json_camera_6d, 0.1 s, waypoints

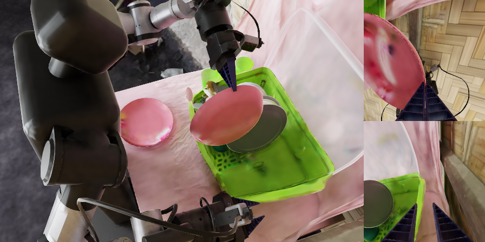R 191 223 713, 90 -13 41, 29 89 -35, 31. L 134 -85 735, 30 93 -19, 22 -27 -94, 3. Camera 1026, 0 -50 -86
{"right": {"position": [0.191, 0.223, 0.713], "rotation": [0.321, -0.433, -0.842, 0.292, 0.891, -0.347], "gripper": 0.031}, "left": {"position": [0.134, -0.085, 0.735], "rotation": [0.928, -0.244, 0.283, 0.217, -0.265, -0.940], "gripper": 0.003}}

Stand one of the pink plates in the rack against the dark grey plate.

{"right": {"position": [0.191, 0.222, 0.713], "rotation": [0.320, -0.442, -0.838, 0.302, 0.886, -0.351], "gripper": 0.031}, "left": {"position": [0.164, -0.066, 0.748], "rotation": [0.924, -0.383, 0.025, -0.049, -0.182, -0.982], "gripper": 0.000}}
